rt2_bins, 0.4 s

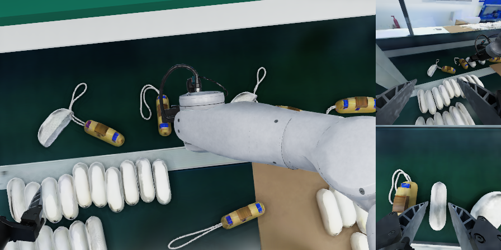R 534 -19 13, 42 0 -91, -1 -100 0, 42. L 353 307 207, 78 -20 -59, -24 -97 1, 83. Camera 163 37 1001, 32 -4 -95, -12 -99 0

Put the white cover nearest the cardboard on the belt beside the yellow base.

0 121 128 154 129 128 128 82 128 128 128 128 128 128 0
